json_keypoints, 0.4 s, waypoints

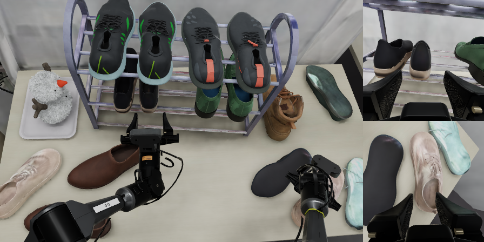R 184 -493 138, 9 -47 -88, -70 -65 28, 41. L 400 7 237, 99 -2 -11, -2 -100 6, 76. Camera -3 6 1046, 43 -10 -90, -5 -99 9
{"right": {"points": [173.7, -436.3, 243.1, 205.5, -473.4, 129.4, 163.0, -513.0, 146.6]}, "left": {"points": [280.4, 10.0, 250.5, 398.8, -40.6, 239.9, 400.4, 55.1, 234.4]}}

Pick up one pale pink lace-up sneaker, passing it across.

{"right": {"points": [129.7, -457.5, 221.9, 148.8, -498.0, 106.7, 109.4, -536.7, 129.2]}, "left": {"points": [280.4, 10.0, 250.5, 398.8, -40.7, 239.9, 400.4, 55.1, 234.4]}}
